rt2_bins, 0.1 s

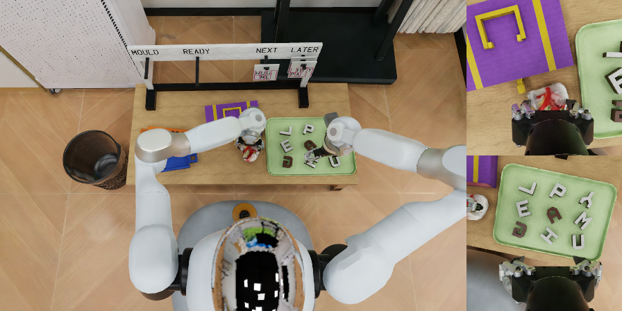R 393 -291 363, 0 1 -100, 21 -98 -1, 102. L 471 -25 247, 0 0 -100, -12 -99 0, 73. Camera 32 32 1584, 29 1 -96, 0 -100 -1

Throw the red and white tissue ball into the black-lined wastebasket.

0 128 128 128 128 128 128 0 128 128 128 128 128 128 156
